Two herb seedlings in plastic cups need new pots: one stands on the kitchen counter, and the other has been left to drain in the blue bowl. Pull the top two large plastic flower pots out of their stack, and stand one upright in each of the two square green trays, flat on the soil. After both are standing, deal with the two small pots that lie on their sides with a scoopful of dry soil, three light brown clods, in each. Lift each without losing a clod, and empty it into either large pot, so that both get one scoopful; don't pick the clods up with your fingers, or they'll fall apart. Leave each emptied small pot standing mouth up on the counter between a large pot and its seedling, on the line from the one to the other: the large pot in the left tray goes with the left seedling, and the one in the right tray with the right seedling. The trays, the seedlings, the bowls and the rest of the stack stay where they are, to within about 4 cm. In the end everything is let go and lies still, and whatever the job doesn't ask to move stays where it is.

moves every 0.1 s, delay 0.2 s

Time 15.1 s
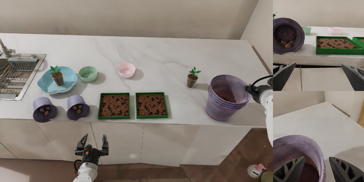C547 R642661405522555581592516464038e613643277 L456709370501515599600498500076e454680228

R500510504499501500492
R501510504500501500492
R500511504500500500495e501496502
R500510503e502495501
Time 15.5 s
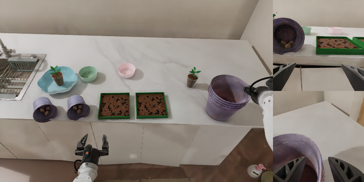C547 R643665406523555580592516463034e612643278 L456709370501515599600498500076e454680228

R502505502
R502504502500500500495
R501507502500500500495
R500509502
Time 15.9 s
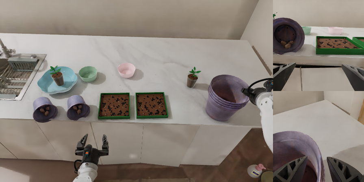C547 R643668408523555580592516463031e612643279 L456709370501515599600498500076e454680228

R499507502
R499504501500500500473
R499501501500500500473
R499501500500500500485
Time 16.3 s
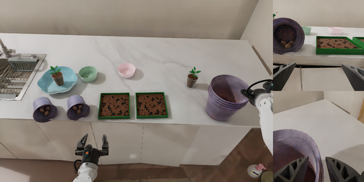C547 R644670408523555580592516463021e612643279 L456709370501515599600498500076e454680228

R499502500
R499502500
R499502500
R499502500
R499502500
R499501500
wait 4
R499495500
R499489500
R500476501
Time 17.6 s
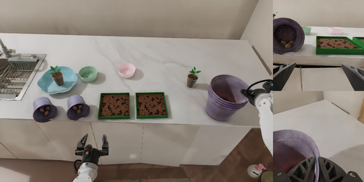C547 R643670408523555580592516463004e612643279 L456709370501515599600498500076e454680228

R501464501
R502449502
R502442502
R502436502e506476510
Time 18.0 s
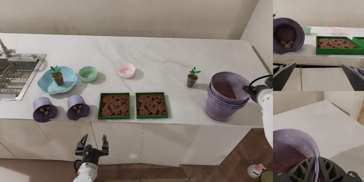C547 R643663408523556579592515463003e612641280 L456709370501515599600498500076e454680228

R502433502e505473511
R504439501
R504444501
R502467501
